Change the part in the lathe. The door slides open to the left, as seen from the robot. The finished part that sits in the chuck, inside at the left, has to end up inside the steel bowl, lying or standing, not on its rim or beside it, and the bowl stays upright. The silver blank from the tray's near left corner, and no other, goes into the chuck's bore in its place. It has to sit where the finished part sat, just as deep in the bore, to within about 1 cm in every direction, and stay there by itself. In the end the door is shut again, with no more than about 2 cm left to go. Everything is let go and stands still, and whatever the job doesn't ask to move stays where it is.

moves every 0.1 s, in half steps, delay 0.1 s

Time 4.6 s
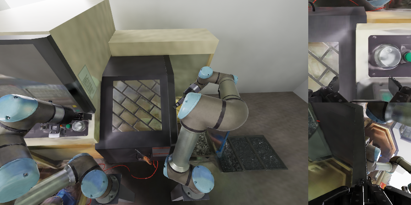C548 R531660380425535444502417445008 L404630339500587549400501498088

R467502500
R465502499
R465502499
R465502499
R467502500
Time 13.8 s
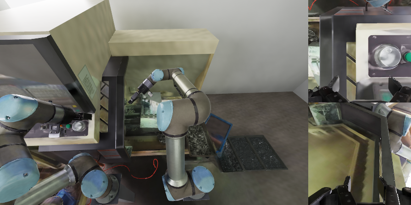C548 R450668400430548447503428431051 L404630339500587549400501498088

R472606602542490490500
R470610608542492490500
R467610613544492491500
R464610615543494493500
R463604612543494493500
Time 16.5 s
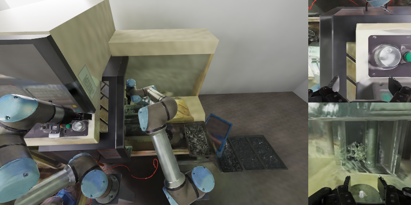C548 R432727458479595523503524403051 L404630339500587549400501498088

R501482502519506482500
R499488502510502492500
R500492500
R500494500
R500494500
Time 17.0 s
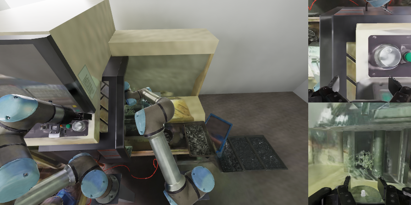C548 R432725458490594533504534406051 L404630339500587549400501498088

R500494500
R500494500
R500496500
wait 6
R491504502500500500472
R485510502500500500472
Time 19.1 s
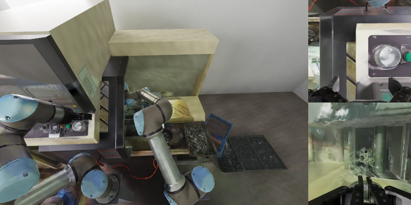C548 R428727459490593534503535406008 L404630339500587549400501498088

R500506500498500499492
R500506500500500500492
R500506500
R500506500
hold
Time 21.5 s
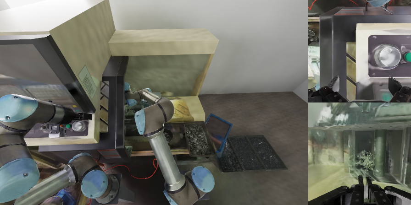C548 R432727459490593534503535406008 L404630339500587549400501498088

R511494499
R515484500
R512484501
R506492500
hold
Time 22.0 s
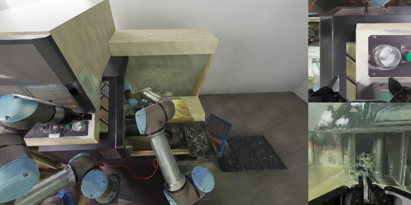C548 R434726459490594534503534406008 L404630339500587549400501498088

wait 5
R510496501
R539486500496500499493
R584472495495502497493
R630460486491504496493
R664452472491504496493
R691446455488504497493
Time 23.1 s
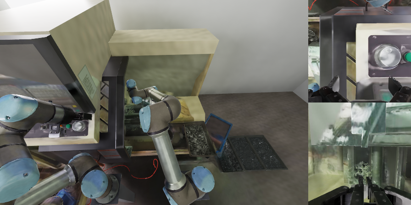C548 R450721458492595531502531405008 L404630339500587549400501498088

R708446430488506497493
R717450403486508498493
R715456380485508500493
R704466359485506502493
R684480341485506502493
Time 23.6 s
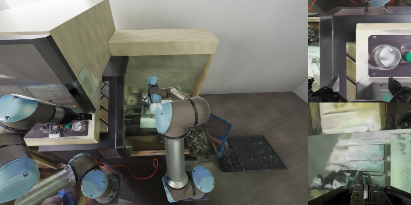C548 R502709435495598520497519402008 L404630339500587549400501498088

R660492331487508503493
R633504330486508505493
R606514337488506505493
R579520353490504506493
R557524374493504504493
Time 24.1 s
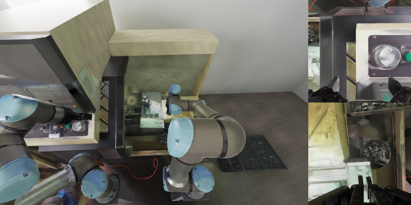C548 R531709397492599510492510401008 L404630339500587549400501498088

R537520406495504505493
R521514441
R508506475
R502504492
hold
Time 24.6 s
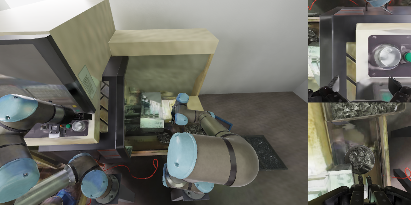C548 R536712385490599508490507401008 L404630339500587549400501498088

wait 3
R501508504
R502528517500502500493
R502558533498504501493
R502590548497508503493
R502618556498508506493
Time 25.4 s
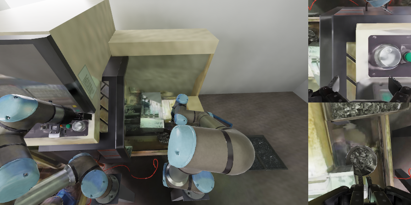C548 R536720390489599508488506401008 L404630339500587549400501498088

R501644558498510508493
R502664550498512508493
R499682537496512509493
R497688520498512508493
R491690502496512507493
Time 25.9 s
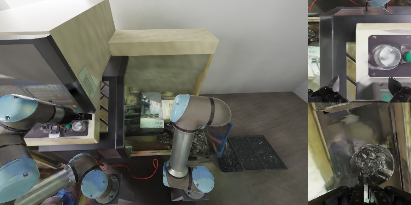C548 R536757400484598507479504402008 L404630339500587549400501498088

R489682485496512507493
R487670472496512507493
R487648464498510508493
R486622459498508506493
R489590464499506504493
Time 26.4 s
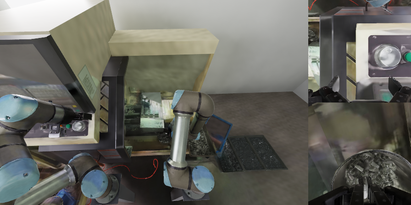C548 R534791395480598507471501404008 L404630339500587549400501498088

R494556476
R497526489
R499508498
hold
hold
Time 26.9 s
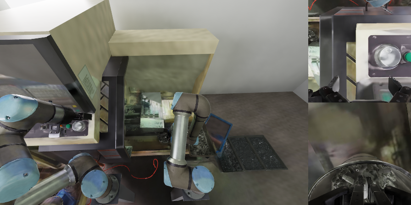C548 R533800391479597507469501405008 L404630339500587549400501498088

hold
R501500498498500501524
R501500498498500501524
R500496500500500500524
R501492504502500499512
R501492502
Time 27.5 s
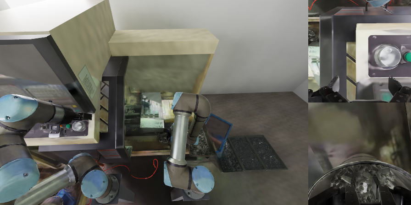C548 R532800391478597507469500405031 L404630339500587549400501498088

R502494501
R500498500
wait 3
R508488502501498498500
R527460507502490494500
R552418505501480488500
R574382501500470484500
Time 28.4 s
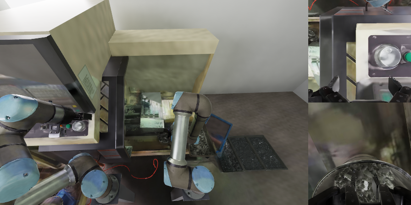C548 R536793392482598506474501403032 L404630339500587549400501498088

R586360485499464479500
R590354472499460479500
R586358456497460479500
R573374449496464483500
R557402449496472484500
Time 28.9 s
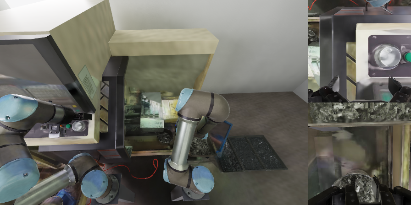C548 R555762385496600501504502400032 L404630339500587549400501498088

R534440463496482491500
R515474481499492496500
R503494495
hold
hold
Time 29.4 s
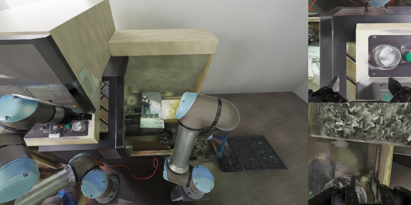C548 R559755380500600500512500401032 L404630339500587549400501498088

hold
R504500499500498500500
R514504493498494499500
R527510484496490501500
R538516475496484501500
R546520464493480502500
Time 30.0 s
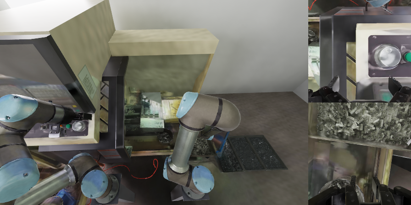C548 R563756378500600499517499402032 L404630339500587549400501498088

R554524458495474503500
R560526451493472504500
R562528444492468506500
R559526439492468506500
R556526434494466509500
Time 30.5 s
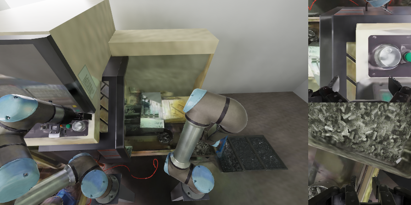C548 R577761367497600493539495408032 L404630339500587549400501498088

R552526433496466509500
R548524434496466509500
R541522436496468509500
R534518439497470510500
R527516443497472510500
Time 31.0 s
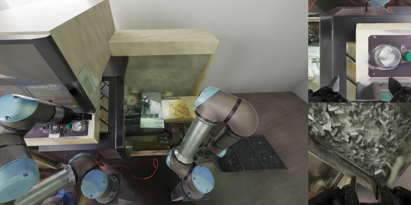C548 R586765354493599490560496420032 L404630339500587549400501498088

R521514450499476510500
R514512460498480508500
R510510470500486506500
R505506481499490504500
R503504490
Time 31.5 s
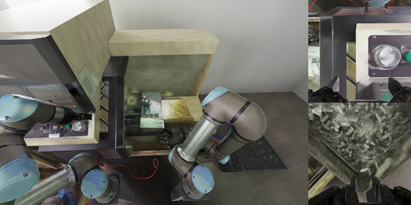C548 R591768345489599488573500431032 L404630339500587549400501498088

hold
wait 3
R500504500498500501500
R500514500492500506500
R500526500486498515500
R499538502477496523500
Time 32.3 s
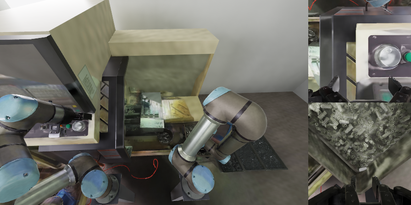C548 R591770344485597483573500432032 L404630339500587549400501498088

R498544501470494527500
R498546501465494530500
R494544498463494532500
R494538498463492532500
R492530498463492530500
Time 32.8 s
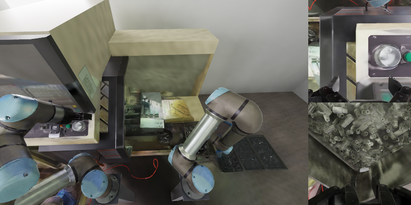C548 R590779345466586461576500435032 L404630339500587549400501498088

R494520498466492528500
R494514498469494525500
R496508499477494519500
R498506499485496511500
R499502498493498504500
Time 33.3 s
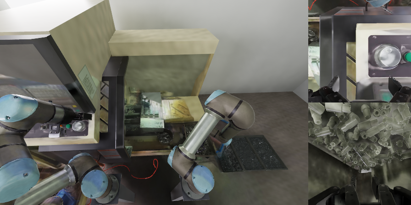C548 R589783345454566440580500439032 L404630339500587549400501498088

hold
hold
hold
hold
R494506492500500500469
R488510484500500500469
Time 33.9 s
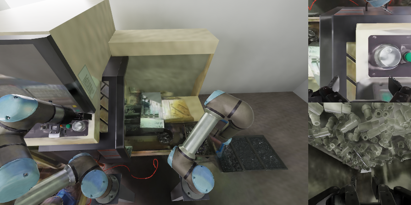C548 R589783344454564439580500440031 L404630339500587549400501498088

R486512482500500500470
R489512485500500500486
R492512490
R494512490
R496510493
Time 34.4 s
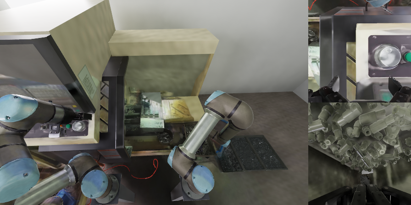C548 R587786341454564439580500440000 L404630339500587549400501498088

R497508495
R499506498
R500504500
R500504500
hold
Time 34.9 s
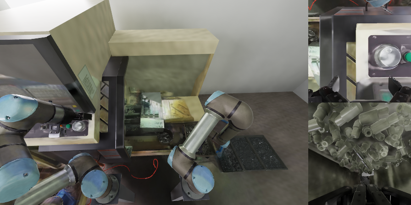C548 R586787340454564439580500440000 L404630339500587549400501498088

hold
R502502501
hold
R502502501
R500502500
hold
R502502501
R504500499
R509500498500494500500
R513500497500488500500
R519500499500480500500
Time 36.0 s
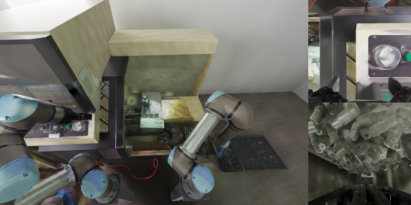C548 R587788340456564437582500442000 L404630339500587549400501498088

R521500499500476500500
R525500500500470500500
R524500502500468500500
R524500504500466500500
R525500507500466500500
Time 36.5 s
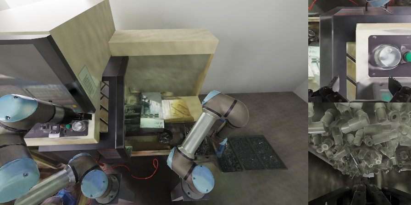C548 R592788340471564429592500462000 L404630339500587549400501498088

R526500511500468500500
R526500513500472500500
R525500517500474500500
R525500517500476500500
R526500519500482500500
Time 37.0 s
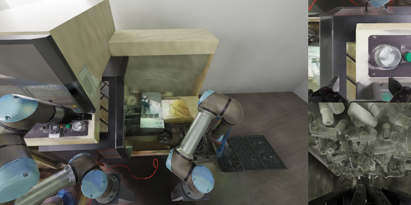C548 R598788343486564424598500482000 L404630339500587549400501498088

R524500521500486500500
R515500514500492500500
R513500514
R515500512500498500500
R517500515
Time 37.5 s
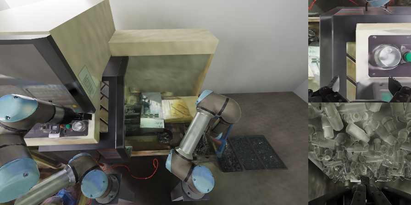C548 R602788347493564424600500490000 L404630339500587549400501498088

R515500512
R513500512
R513500512
R512500509
R510500509
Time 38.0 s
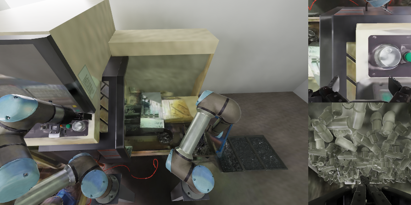C548 R605788349493564424600500491000 L404630339500587549400501498088

R507496506
R501490502
R501480504500498500521
R501470511500498500521
R502466515500498500520
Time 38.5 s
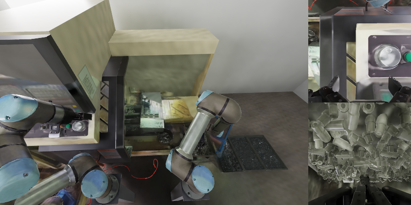C548 R606786350493564423600500491008 L404630339500587549400501498088

R503476513502500501507
R502488507
hold
hold
hold
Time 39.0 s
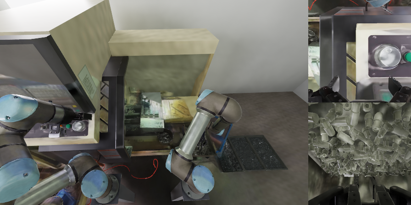C548 R607783352493564424600500491022 L404630339500587549400501498088

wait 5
R493504494515500498509
R487506488532502496509
R482506483542502496508
R485506486542502496500
R490504491528500497500
R492504492526500496500
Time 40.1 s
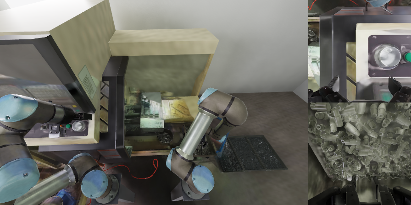C548 R604784349495583444600500490030 L404630339500587549400501498087

R492504492525500498500
R488504489527502499500
R492504492525502498500
R492504492523502498500
R492504492523500498500
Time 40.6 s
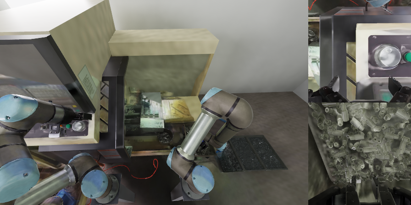C548 R602785347496592461599500489030 L404630339500587549400501498087

R491502494519500497500
R493502494517500496500
R493502494517500498500
R493504494515500500500
R493504494515500500500
